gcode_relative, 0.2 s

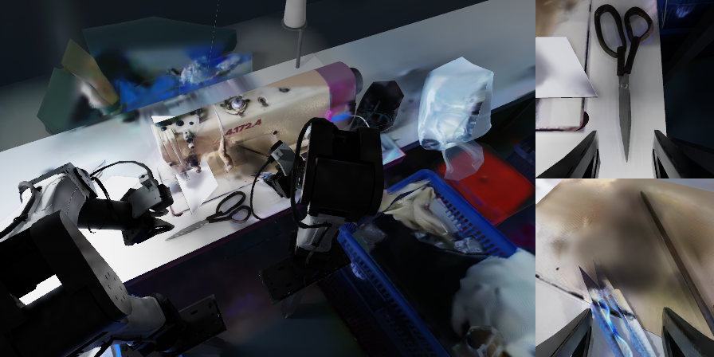R 265 -209 13, 72 34 -60, 42 -91 -1, 51. L 216 90 99, -1 -63 -78, -100 -1 2, 40. Camera -126 2 703, 47 -24 -85, -44 -90 0

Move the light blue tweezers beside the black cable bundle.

T1 G91 G1 X0.0 Y0.0 Z0.0 A0.0 B0.0 C0.0 S50.2
T2 G91 G1 X0.1 Y-0.5 Z-0.2 A0.0 B0.0 C0.0 S39.7
